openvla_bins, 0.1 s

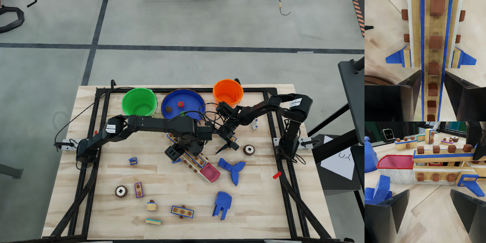R 141 123 1019, -63 77 11, -72 -63 28, 62. L 5 116 994, -3 39 92, -68 66 -31, 31. Camera 1021, -2 -43 -90

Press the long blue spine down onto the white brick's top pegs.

128 128 128 128 128 128 200 128 128 128 124 132 127 50
